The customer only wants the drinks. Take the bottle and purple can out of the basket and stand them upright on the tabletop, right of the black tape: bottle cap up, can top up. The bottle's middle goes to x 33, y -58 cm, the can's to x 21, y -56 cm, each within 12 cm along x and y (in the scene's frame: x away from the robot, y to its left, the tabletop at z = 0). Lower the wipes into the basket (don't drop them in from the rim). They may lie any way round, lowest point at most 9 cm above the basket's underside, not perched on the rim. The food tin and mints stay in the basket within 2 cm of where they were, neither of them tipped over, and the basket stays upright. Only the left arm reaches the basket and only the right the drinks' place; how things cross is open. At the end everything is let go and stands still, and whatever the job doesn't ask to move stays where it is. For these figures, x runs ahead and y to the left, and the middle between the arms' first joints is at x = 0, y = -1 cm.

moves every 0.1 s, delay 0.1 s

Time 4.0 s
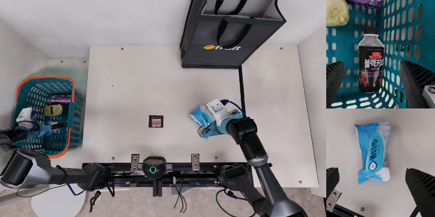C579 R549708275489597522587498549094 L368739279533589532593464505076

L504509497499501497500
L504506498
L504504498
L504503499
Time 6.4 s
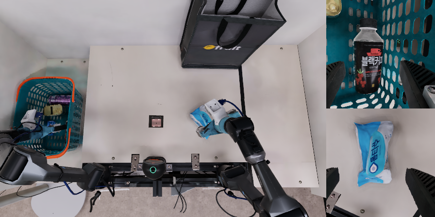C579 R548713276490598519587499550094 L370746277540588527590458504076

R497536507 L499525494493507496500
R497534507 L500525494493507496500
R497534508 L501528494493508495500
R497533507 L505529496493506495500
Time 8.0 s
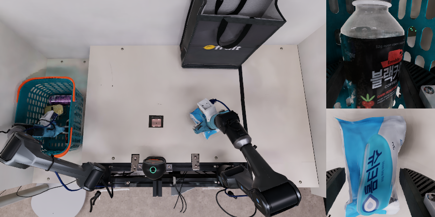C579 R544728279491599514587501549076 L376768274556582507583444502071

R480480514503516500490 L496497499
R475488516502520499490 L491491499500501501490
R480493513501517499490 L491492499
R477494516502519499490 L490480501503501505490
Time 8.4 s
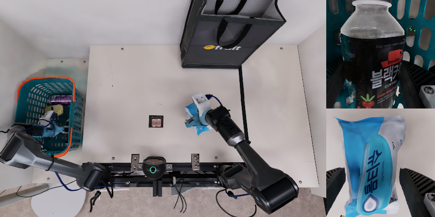C579 R536722283494598516594500534076 L376768274557582507582443502071

R473496518502520499490 L488468502506500508490
R470497519502522499490 L487458508508501512490
R471498519502522500490 L487456512509502513490
R477498517502520500490 L488460515509502512490
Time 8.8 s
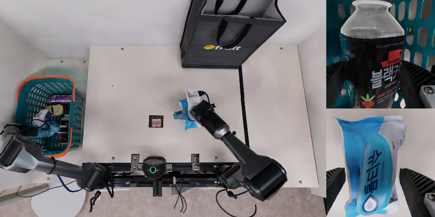C579 R526722288499598517599499514076 L372758275550586511587450499071

R479501515502518500490 L491460518510502512490
R480504515503517499490 L493458519510502512490
R479506515503517499490 L494456520510502513490
R487503512502512499490 L495468516508502510490
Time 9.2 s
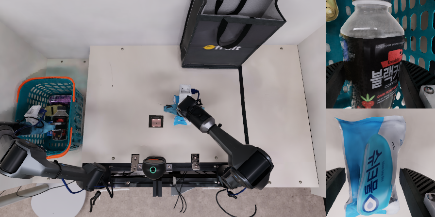C579 R518724292503598517600498494076 L369746280539590519592462493071

R493508509502508500490 L499468516508502509490
R497514507502505499490 L501465516508502510490
R497520507503505499490 L502458519510503512490
R498515506503504500490 L500467516508502509490
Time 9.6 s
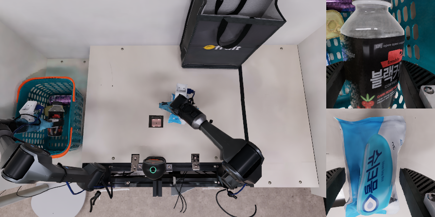C579 R514728294505598517599497485076 L369735284531592525595472487071

R500512505503502500490 L504468516508502508490
R501509505 L509465516508502509490
R501510505 L512458518510503510490
R502509504 L509468515508502508490
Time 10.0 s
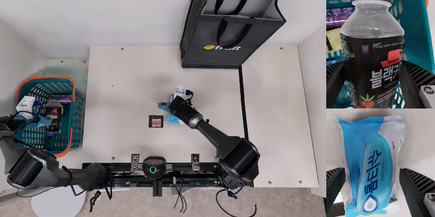C579 R513732294506598518598498483076 L371725288524592531597481482071

R503508503 L512470514508502507490
R503508502 L518469513508503506490
R503508502 L523463515509503507490
R503507502 L516470513507502506490
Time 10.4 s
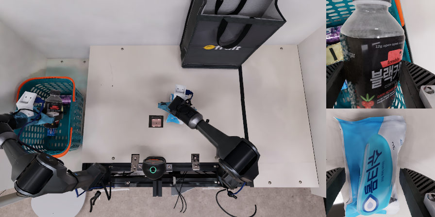C579 R513733295505598518598498483076 L376716292519591537597490477071

R503507502501500500515 L520472511507502505490
R503507502501500500515 L525473510507503504490
R503507502501500499513 L532469511508504505490
R504505502 L523475510507503503490
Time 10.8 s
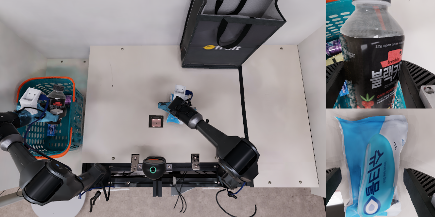C579 R513734295505598519599498483088 L383708295516589542596496471071

R504503502 L526477508507503502490
R504501502 L530478507507504502490
R504501502 L538475507508505502490
R504501502 L528480507507503501490
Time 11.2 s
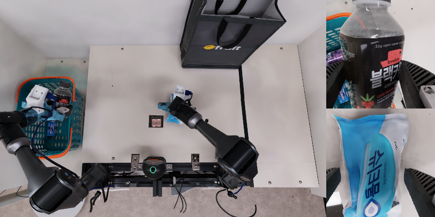C579 R513734295505598518599498483089 L392701297516587547594501466071

R504494500 L529481506507503500490
R503486499 L533481505507504500490
R503480497 L539477505507505500490
R503481498 L528481504506503500490
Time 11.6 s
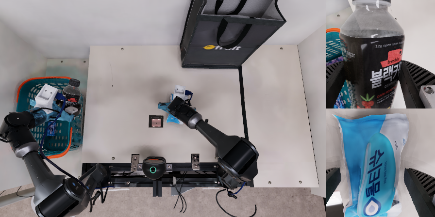C579 R513733294505598518599498483089 L403697298520584550591502459071

R503475498502500501500 L529482503507504500490
R502469496 L533482502507505499490
R501462495502499502500 L540479502508506498490
R501470495 L529482503506504499490
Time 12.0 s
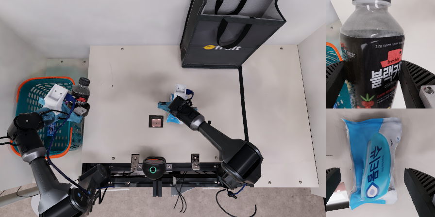C579 R513726294505598519599499483089 L414692298524582552588504453071

R502469497503497504500 L530483502506504498490
R503465498504495506500 L533482501507505498490
R503459498505493508500 L539480500508506498490
R503468500504495506500 L528482501507504498490
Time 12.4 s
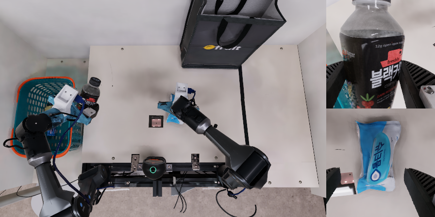C579 R512716292499598522599504488089 L425688297530579553584505446071

R504469501505495507500 L529482501507503497490
R504467501505494508500 L533481500508504497490
R504461501507492510500 L540479499509506496490
R504469501505494508500 L528483500508504497490
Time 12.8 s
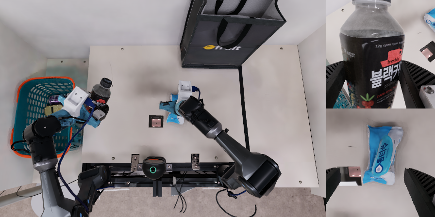C579 R512706292489596526599512496089 L436685296536576554580505440071

R503469501506494508483 L529482500508504496490
R502467501506494509483 L533481499508505496490
R502462501507492510490 L540478497508507495490
R502470501506494508500 L528481499507504496490
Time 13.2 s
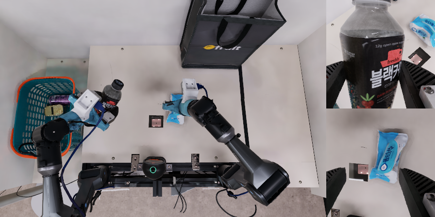C579 R512697292478593529598522504074 L447681294543572555574506433071

R502470500506494508500 L528481498507504495490
R501469499506494509500 L532479498508505494490
R501463499507493511500 L540477496509507494490
R501471499506495508500 L529480498508505495490
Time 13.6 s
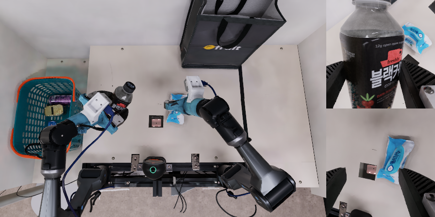C579 R511688292467589532594531513074 L457678292550568553568507427071

R500469498507494508500 L529480497508505494490
R499466498508493510500 L532479496508506494490
R499464498508492510500 L534478496508506494490
R497459497510491513500 L522482499506503495490
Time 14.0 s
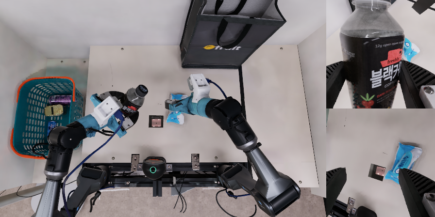C579 R510679292455583534589539522074 L468675290558563551561508421071

R495455496511490514500 L510485503505499496490
R496464496509492511500 L502487505504498497490
R494462496510491512500 L500488505504497497490
R492460496510491513500 L500489505504498498490
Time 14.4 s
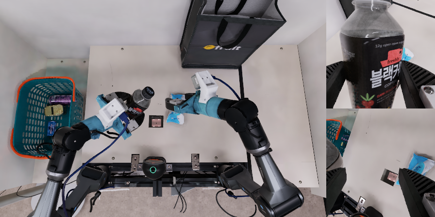C579 R508667291441572536580548535074 L472674288561561550559508419071

R494468497508493510500 L500489505504498498490
R493468497509493510500 L500489505504498498490
R493470497508493510500 L500489505504498498490
R493470497508493510500 L500489505504498498490
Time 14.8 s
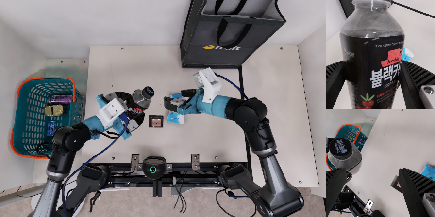C579 R505658290430562535571554546074 L472673289561561551559508420071

R494475497507495508500 L500490504503498498490
R495479498506496507500 L500491502503498498490
R497483499505497506500 L500493501
R498483500505498505500 L500495501
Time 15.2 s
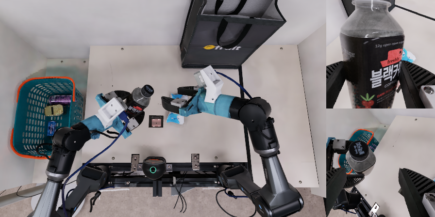C579 R502651290422554533562557554073 L472672290561559553560509421071

R498485500505498504500 L499497500
R498486500504498504500 L499498500
R498487501504498504500
R498488501503498504500
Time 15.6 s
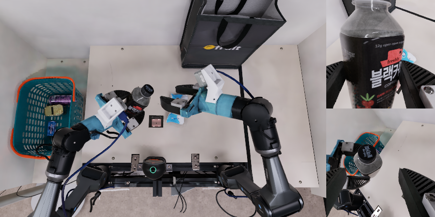C579 R501647289419549533558557558073 L472671290561558554561510421071

R499491501503499503500
R500494502
R501497502
R502497502
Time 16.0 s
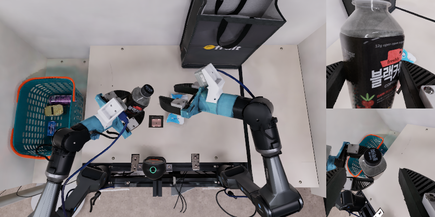C579 R500645289417546532555557560073 L472671290561558554561510421071

R502498502
R502498502
R502498503
R502498502
R502498502
R502498503
R502498502
R502498502
R502498503
R502498503
R502498502
R502498502
R502498502
R502498502
R502498503
R502498502
R501498502
R501498502
R501498501
R501498502
R501498502
R501498501
R491504503
R480511504
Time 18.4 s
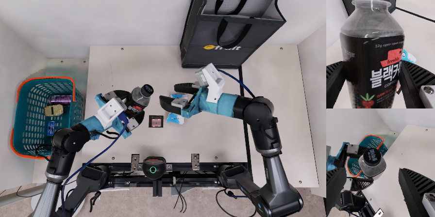C579 R500645289417545533555557560073 L472671290561558554561510421070

R470517509
R465523513
R467523516
R471521516
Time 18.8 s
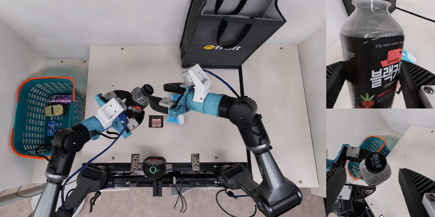C579 R490649291416544532554557561073 L472671290561558554561510421070

R477517514
R482514511
R489509507500501499460
R495505504500501499460
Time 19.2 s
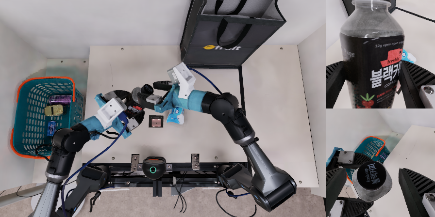C579 R483654295417545532555558561067 L472671290561558554561510421070

R499502502500501500460
R500500502501501500460
R501501503501501500463
R501501503501501500463
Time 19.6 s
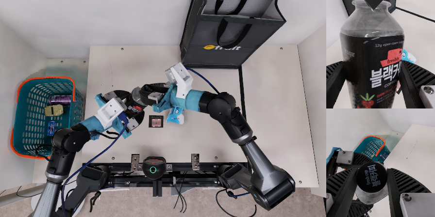C579 R482655295417545532555558561039 L472671290561558554561510421070

R501501503501501500463
R501501503
R501501503
R501501503 L500500500500500500523
R501500502 L500500499500501500523
L499500499500501500519
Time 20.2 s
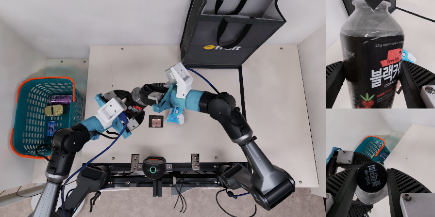C579 R482655295417545532555557561038 L472671290561558554561510421081

R500499501 L499500498
R512502504500504498490 L492493490
R523506507499506497490 L485486482
R535509509499509495490 L478487483497498499500
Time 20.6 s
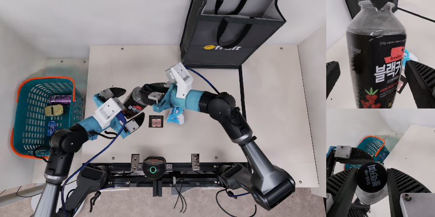C579 R483656295418546533556557560038 L470670289560558555562510422092

R543510509499511495490 L475491487495495497500
R540509506499510495490 L478497492494493497500
R541509505498510495490 L481502498494492496500
R542510506498510494490 L483506503494491495500
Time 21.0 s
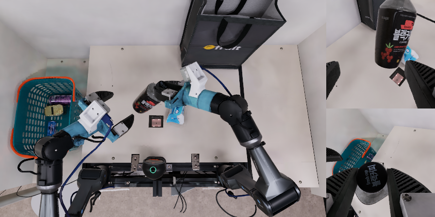C579 R495659299424550542565554553038 L461666287557558558569506427092

R545511506498510494490 L483509506493489494500
R533508503499507495490 L489510503493492495500
R533509503499508495490 L488512504493492495500
R536510503499509494490 L486513505493491494500
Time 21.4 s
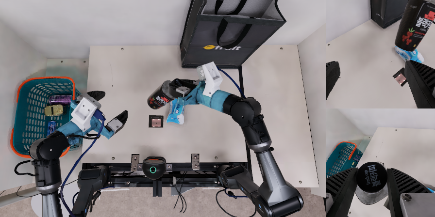C579 R507662302431554549573551545038 L455667289552558563577500436092

R542511504499510494490 L483514507492489493500
R533508503499508495490 L489512505493492494500
R533509502499508495490 L488513505493492494480
R537510502499509494490 L485515507493491494480
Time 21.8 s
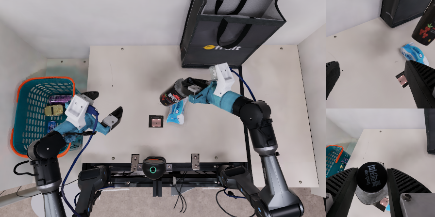C579 R518665305440558555580548537038 L449669291547559566584493446088

R543512502498510494490 L481517509492489493489
R533508502499507495490 L487514507493492494500
R533508501499507495490 L486514508493491494500
R536509501499509494490 L483515509493490493500
